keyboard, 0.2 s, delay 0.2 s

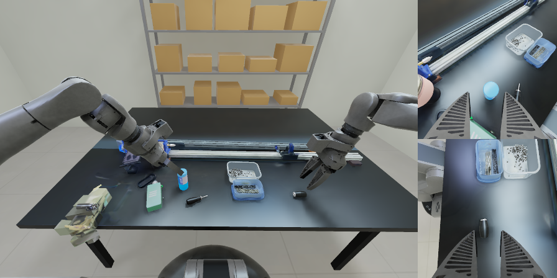R 397 517 475, -26 97 1, 3 0 100, 52. L -137 467 500, 35 87 35, 72 0 -70, 71. Base. Camera 596, 0 55 84, 100 0 0

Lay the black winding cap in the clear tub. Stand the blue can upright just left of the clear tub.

L> x1
